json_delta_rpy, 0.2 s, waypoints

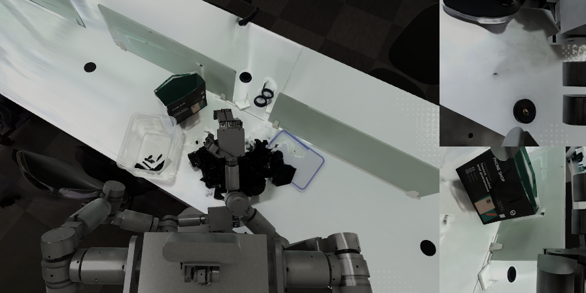R 498 -17 369, 58 44 -68, -80 46 -38, 55, tips -59 -59 141, -73 -122 139, -49 -141 138, -6 -90 63. L 168 -93 59, 0 -9 -100, 50 -86 8, 34, tips -58 87 124, -61 126 120, -38 151 126, -11 105 32. Camera 46 -25 1348, 35 -1 -94, 2 -100 1

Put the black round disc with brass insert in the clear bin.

{"right": {"position": {"x": 0.0, "y": 0.0, "z": 0.2}, "rotation": {"roll": 0.1, "pitch": 0.0, "yaw": 0.0}, "grip": 0.46, "thumb": {"thumb_x": 0.5, "thumb_y": -0.8, "thumb_z": -0.6}, "index": {"index_x": 0.4, "index_y": 0.8, "index_z": -0.4}, "middle": {"middle_x": 0.1, "middle_y": 0.1, "middle_z": 0.0}, "ring": {"ring_x": 0.0, "ring_y": 0.1, "ring_z": -0.2}}, "left": {"position": {"x": 2.1, "y": -3.0, "z": -7.6}, "rotation": {"roll": 1.3, "pitch": -1.8, "yaw": -1.2}, "grip": 0.28, "thumb": {"thumb_x": 0.0, "thumb_y": 0.2, "thumb_z": -0.2}, "index": {"index_x": 0.3, "index_y": -0.6, "index_z": -0.3}, "middle": {"middle_x": 0.3, "middle_y": -0.8, "middle_z": -0.2}}}
